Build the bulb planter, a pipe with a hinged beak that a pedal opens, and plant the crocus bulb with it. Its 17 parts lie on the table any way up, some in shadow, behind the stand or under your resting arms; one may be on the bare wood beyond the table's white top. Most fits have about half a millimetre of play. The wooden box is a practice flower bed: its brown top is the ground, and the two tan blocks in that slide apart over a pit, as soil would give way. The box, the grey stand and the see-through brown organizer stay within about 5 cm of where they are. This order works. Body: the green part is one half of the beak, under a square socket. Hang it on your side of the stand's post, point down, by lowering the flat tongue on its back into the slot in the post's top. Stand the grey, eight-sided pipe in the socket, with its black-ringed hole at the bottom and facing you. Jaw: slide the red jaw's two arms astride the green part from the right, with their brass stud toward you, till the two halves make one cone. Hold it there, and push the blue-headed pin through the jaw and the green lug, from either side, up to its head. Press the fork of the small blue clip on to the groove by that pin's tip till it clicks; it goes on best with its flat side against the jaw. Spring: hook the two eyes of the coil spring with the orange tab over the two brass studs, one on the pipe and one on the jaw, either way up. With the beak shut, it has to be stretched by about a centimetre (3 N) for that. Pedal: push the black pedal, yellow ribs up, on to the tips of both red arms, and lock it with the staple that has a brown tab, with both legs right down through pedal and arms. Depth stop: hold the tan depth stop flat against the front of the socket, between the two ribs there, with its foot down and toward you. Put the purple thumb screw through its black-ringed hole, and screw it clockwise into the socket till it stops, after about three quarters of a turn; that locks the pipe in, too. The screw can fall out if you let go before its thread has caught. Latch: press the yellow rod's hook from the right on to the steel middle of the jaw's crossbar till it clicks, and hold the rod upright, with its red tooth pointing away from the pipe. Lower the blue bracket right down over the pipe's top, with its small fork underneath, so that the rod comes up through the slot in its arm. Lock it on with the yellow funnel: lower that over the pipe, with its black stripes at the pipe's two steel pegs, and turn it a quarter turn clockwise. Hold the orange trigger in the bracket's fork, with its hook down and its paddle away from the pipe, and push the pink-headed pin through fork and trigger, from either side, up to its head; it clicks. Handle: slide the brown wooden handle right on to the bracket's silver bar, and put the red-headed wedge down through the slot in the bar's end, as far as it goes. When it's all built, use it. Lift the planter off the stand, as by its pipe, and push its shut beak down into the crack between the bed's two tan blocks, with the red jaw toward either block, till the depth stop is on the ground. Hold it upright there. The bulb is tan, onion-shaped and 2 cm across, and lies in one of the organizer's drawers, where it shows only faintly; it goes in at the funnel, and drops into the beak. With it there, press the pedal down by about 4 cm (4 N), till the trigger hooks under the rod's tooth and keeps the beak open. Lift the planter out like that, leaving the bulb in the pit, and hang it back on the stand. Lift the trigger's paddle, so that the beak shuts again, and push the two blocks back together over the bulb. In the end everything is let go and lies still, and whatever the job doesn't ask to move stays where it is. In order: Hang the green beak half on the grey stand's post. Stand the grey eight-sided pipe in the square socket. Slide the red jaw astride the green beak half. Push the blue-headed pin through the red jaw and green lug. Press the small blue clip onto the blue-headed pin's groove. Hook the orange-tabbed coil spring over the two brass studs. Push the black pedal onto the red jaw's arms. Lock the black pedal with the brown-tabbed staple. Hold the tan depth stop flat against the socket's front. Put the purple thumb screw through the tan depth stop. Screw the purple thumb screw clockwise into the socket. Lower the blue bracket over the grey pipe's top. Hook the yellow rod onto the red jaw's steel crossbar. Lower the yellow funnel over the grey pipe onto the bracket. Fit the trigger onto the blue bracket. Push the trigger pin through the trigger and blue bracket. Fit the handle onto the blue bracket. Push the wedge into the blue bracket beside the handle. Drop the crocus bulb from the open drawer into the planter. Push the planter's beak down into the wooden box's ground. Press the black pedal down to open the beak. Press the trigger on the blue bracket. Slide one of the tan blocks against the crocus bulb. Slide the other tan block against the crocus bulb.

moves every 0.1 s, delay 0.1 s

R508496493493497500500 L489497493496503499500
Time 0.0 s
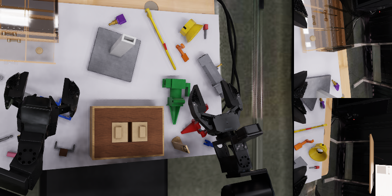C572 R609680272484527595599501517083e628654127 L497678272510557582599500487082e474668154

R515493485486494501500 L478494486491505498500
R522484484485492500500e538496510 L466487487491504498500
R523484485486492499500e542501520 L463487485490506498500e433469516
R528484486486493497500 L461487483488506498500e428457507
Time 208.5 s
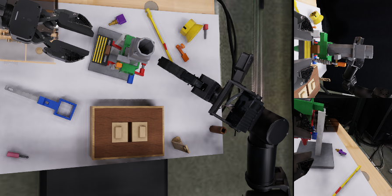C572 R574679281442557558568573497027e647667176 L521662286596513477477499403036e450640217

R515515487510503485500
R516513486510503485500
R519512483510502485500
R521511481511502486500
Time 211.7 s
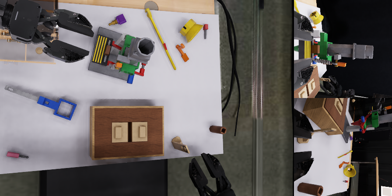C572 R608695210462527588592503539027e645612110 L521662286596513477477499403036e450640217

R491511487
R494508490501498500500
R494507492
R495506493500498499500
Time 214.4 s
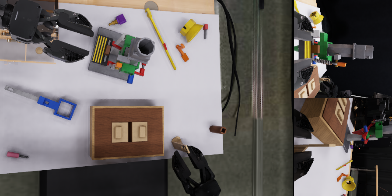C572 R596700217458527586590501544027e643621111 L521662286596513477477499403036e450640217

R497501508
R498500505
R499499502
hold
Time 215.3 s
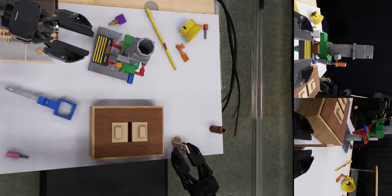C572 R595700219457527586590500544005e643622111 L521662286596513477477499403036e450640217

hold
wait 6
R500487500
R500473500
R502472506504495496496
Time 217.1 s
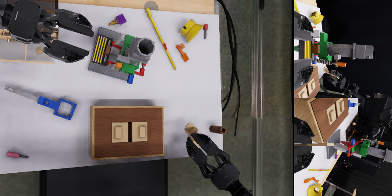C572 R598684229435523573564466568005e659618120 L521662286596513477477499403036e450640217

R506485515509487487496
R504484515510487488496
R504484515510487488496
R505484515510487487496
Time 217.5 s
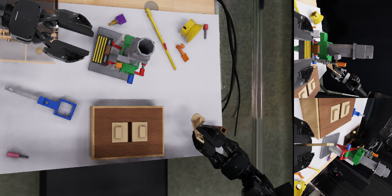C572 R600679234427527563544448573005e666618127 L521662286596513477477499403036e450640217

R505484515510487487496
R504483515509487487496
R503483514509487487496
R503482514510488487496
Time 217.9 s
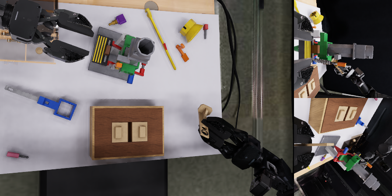C572 R602673239422533553520433572005e672617134 L521662286596513477477499403036e450640217

R504482513510488487496
R504482512510488487496
R503482513510488487496
R503482512509488487496
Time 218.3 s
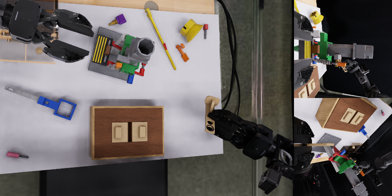C572 R603667244420541544495423564005e677616141 L521662286596513477477499403036e450640217

R504481512509488486496
R504481512510489486496
R503481512510489486496
R503481511510488486496
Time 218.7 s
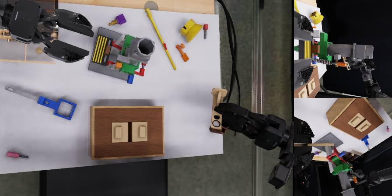C572 R605661248423552537470419551005e681614149 L521662286596513477477499403036e450640217

R503480511510488486496
R504481511510490486496
R504480511510490486496
R503480510510489486496
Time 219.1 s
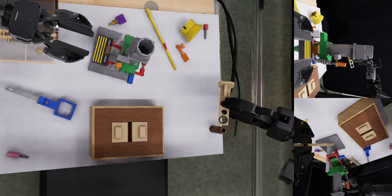C572 R606654252429562533448422534005e684611157 L521662286596513477477499403036e450640217

R503480510510489486496
R503480510509490486496
R503479510510490486496
R501486506507494492496
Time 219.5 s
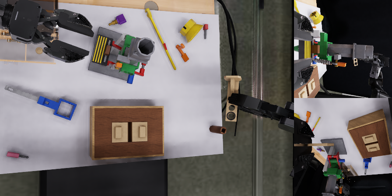C572 R607646255437571531429431516005e686609165 L521662286596513477477499403036e450640217

R501494503503499497496
hold
hold
hold
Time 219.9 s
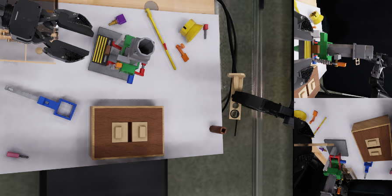C572 R607645256439572532427433513005e687608167 L521662286596513477477499403036e450639217

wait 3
L506481498506503503518
L513462496514506505518
L516449495519507506514
L515451494519507506506
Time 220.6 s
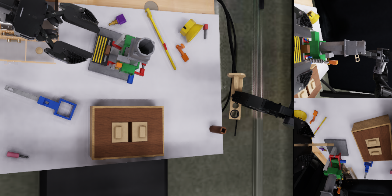C572 R607645256439572532427433513005e687608167 L525651284594522474471512405052e448635218

L515453491519507507500
L517454490519507507500e491473508
L518457488519507507500e493473508
L519462487519507507500
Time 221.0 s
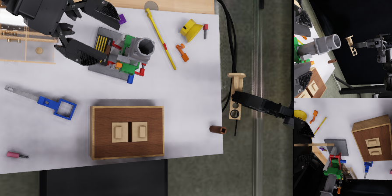C572 R607645256439572532427433513005e687608167 L532633280588538473460531414053e444627220

L523471485519507507500
L525477484519507507500
L530487484518507507500
L533495484518506507500
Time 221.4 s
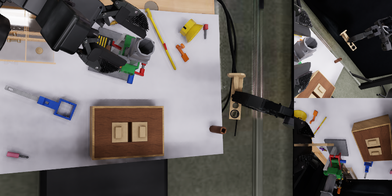C572 R607645256439572532427433513005e687608167 L542624275581554477449547428053e444621223

L522499489511504505500
L522502491511504503500
L528506492514504503500
L526505489512505503500
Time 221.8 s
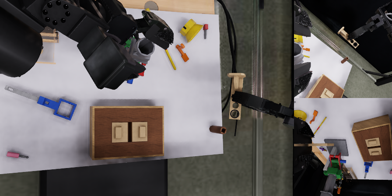C572 R607645256439572532427433513005e687608167 L552626271576562484442556441053e447620226

L526505492512504502500
L532506495514504501500
L528506493512505501500
L528506495512505500500
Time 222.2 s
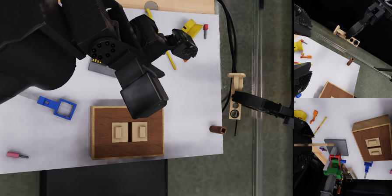C572 R607645256439572532427433513005e687608167 L563628268574566490437563454053e451620230

L532506498514505500500
L530506495512505500500e513497511
L530506496512505500500e514497511
L533507498514505501500
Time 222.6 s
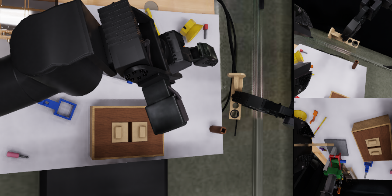C572 R607645256439572532427433513005e687608167 L574631269574567498435570469053e457621234

L532506496513505500500
L531506497513505500500
L531507499513505500500
L531507498512505500500
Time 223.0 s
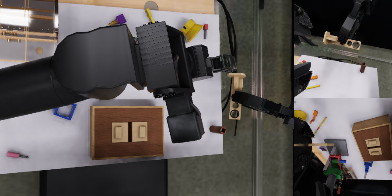C572 R607645256439572532427433513005e687608167 L587634268574567506434574487053e463621238

L519504499507503500500
L515503499505502500500
L515502501506502500500
L515503499506502500500
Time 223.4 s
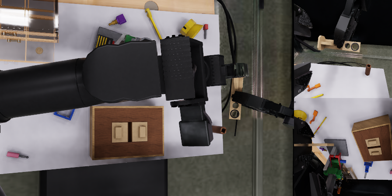C572 R607645256439572532427433513005e687608167 L595636268574567510433575497053e469621241

L512502500505502500500
L510502500504501500500
L509501500504501500500
L509501500504501500500
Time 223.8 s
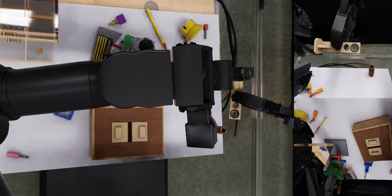C572 R607645256439572532427433513005e687608167 L598637268574566513433574502053e472621242

L509501499504501500500
L508501499503501500500
L506500500
L503499500
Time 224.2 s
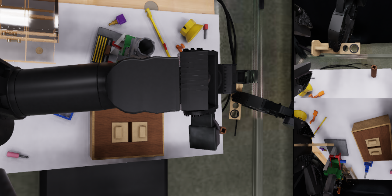C572 R607645256439572532427433513005e687608167 L601638268574566514433574505053e473622243

hold
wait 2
L509506501
L515511502
L513512501
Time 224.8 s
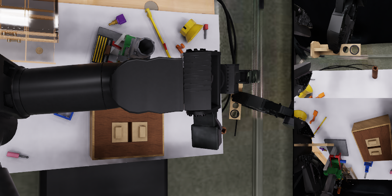C572 R607645256439572532427433513005e687608167 L604639268574565514433574506053e475622243

L510510502
L509509502
L508508501
L507507501
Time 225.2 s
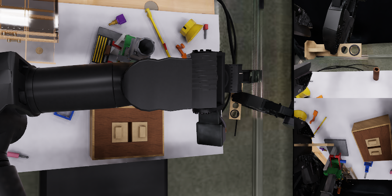C572 R607645256439572532427433513005e687608167 L608643269574565514433574506053e479623244

L505505501
L505505501
L505505501
L506506501
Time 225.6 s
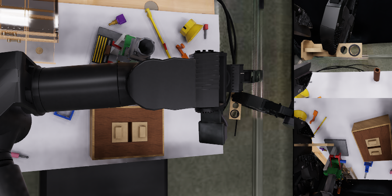C572 R607645256439572532427433513005e687608167 L610644269574565514433574506053e480624244

L504505501
L502503500
hold
Le500496501
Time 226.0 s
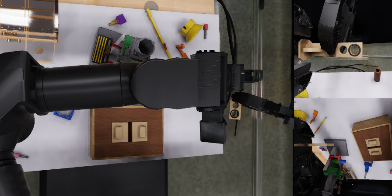C572 R607645256439572532427433513005e687608167 L611645269574565514433574506053e481624245

Le500496501
hold
L499499501500499501460
L499499501500499500460
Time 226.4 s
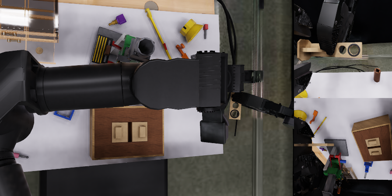C572 R607645256439572532427433513005e687608167 L611645270574566515433574505048e481623245

L500500499500500500460
L500500498500501500462
L501500499500501500462
L501500499500501500462
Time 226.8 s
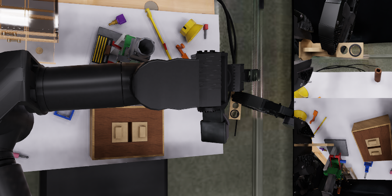C572 R607645256439572532427433513005e687608167 L611645270574566515433574505039e481623245

hold
hold
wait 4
R499500500500500500514
R499500500500500500510
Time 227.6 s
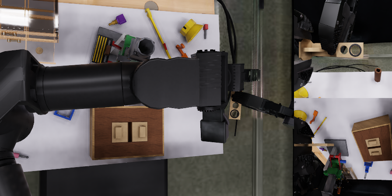C572 R607645256439572532427433513006e687608167 L611645270574566515433574506039e481623245

R500500500500500500508
hold
hold
hold
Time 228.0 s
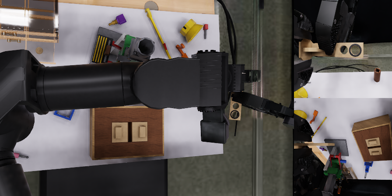C572 R607645256439572532427432513013e687608166 L611645269574566514433574506039e481623245

hold
R508491495
R516481491
R521474490
R520474488
R512470480
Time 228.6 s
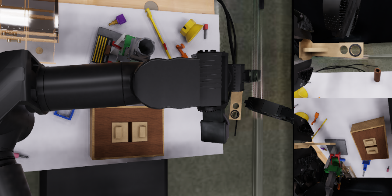C572 R614636251438572531428432513013e686609162 L611645269574566514433574506039e481623245

R505467472
R500467467
R500468467
R500481481
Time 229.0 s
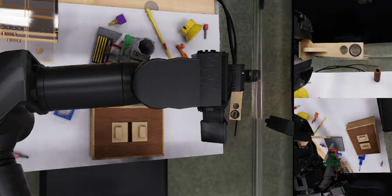C572 R615622238438572532428432513013e684610155 L611645269574566514433574506039e481623245

R501495495
hold
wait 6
L493498495495495495490
L486496491491491489490
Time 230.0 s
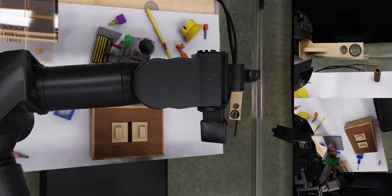C572 R615621237439572532427432513013e683610153 L610645269575564515435576503039e479625243

L483501489489490486490
L484506491489490486490
L484510493489490486490
L484511494489490486490
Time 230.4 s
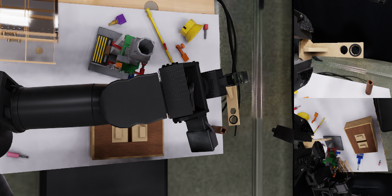C572 R615621237439572532427433513013e683610153 L604646266584550518452586482039e469635234

L484513495489489486490
L484513495489489486490
L482514496489489487490
L481514497489489487490
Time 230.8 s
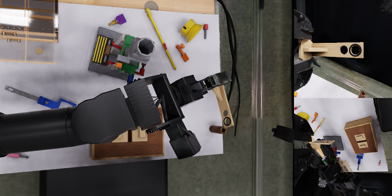C572 R615621237439572532427433513013e683610153 L597650264590536526474590464039e460644222

L481514498489489487490
L480515498489489487490
L479515498489488487490
L479516498489488487490
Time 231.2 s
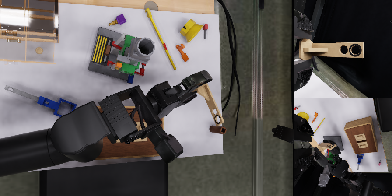C572 R615621237439572532427433513013e683610153 L589655264590523536499586449039e453650208

L478516497490488488490
L477515497490487488490
L477514496489487488490
L477514495489487488490
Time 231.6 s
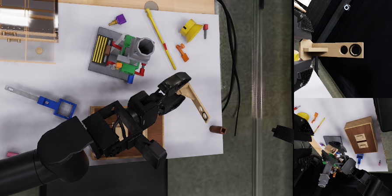C572 R615621237439572532427433513013e683610153 L580660264586512550524577440040e448652195

L477513495490487489490
L477513494490487489490
L476512493490487489490
L475513493489487489490
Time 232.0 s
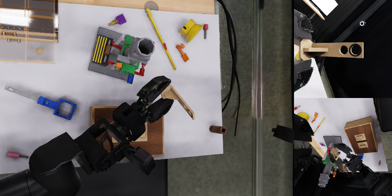C572 R615621237439572532427433513013e683610153 L571665262576507565547563438040e445652184

L475512493489487489490
L475512493490486489490
L476512493490486489490
L476513492489486490490
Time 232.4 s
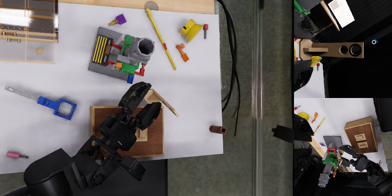C572 R615621237439572532427433513013e683610153 L561669259563505577568545442040e443651174

L475514494489486490490
L476514495489486490490
L477519499489486491490
L479521501489486491490
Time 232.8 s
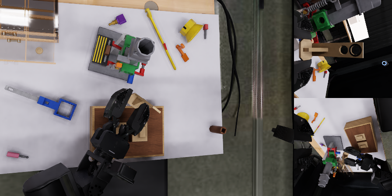C572 R615621237439572532427433513013e683610153 L551675258548510587583526452040e444651167

L480523505489485491490
L482524508489485491490
L490515506493491494490e507507498
L493512508494493495490e508507501
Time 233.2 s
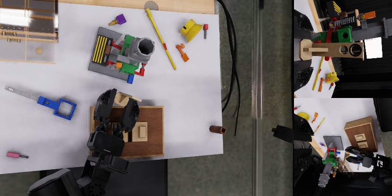C572 R615621237439572532427433513013e683610153 L544683260533518593593511465040e448654163

L495512511494492495490
L494513512495492495490
L496510509496494496490
L497506509497496498490
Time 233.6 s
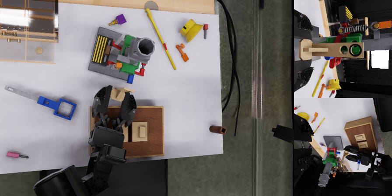C572 R615621237439572532427433513013e683610153 L542687263526523594596502473040e451657163

L499503509498497499490
L499501510
L500501509
L500502509500499499490
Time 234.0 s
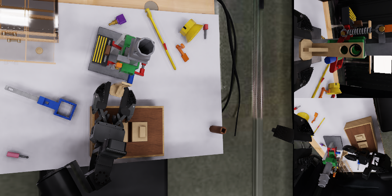C572 R615621237439572532427433513013e683610153 L542688266524524594597501475040e453659163

L500502509499498498490
L500501507
L500499504
L499500502
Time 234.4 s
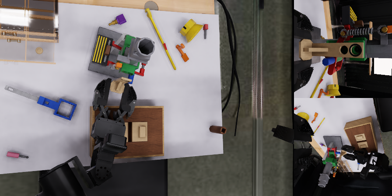C572 R615621237439572532427433513013e683610153 L543689268523525594597499476040e455660164

L499500502
L499499502
L499500502
L499500502
L499499502
L499499502
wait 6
L500501503
L501501505499499501490
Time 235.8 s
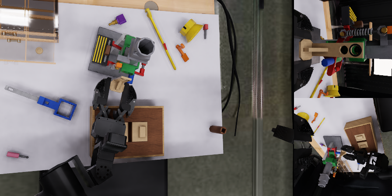C572 R615621237439572532427433513013e683610153 L543689269523525594597499477040e455661164

L501501505
L501499503
hold
hold
